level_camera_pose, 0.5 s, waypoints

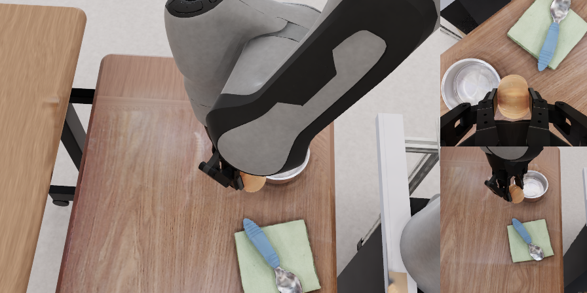R 38 727 333, 18 97 -13, -64 2 -76, 40. Camera 792, 0 89 45, 100 0 0
R510682333518597487436502424040

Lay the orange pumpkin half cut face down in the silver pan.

R519681341514598484426500433000
